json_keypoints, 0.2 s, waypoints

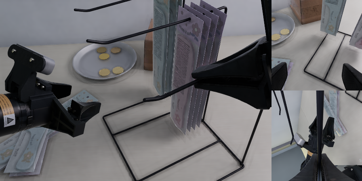R 197 -105 283, 43 78 -46, -43 -27 -86, 4. L 307 84 140, 68 -55 -49, -62 -79 3, 73. Camera 5 -34 450, 72 3 -69, 0 -100 -4
{"right": {"points": [144.8, -198.1, 338.3, 201.9, -101.7, 293.8, 191.5, -108.1, 273.0]}, "left": {"points": [225.5, 149.5, 199.8, 277.8, 47.2, 141.7, 335.5, 120.7, 139.3]}}

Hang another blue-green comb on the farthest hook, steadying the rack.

{"right": {"points": [144.2, -197.8, 338.1, 200.0, -102.0, 291.0, 191.3, -107.5, 273.9]}, "left": {"points": [241.2, 182.4, 198.6, 300.7, 98.7, 120.6, 341.3, 183.5, 117.3]}}
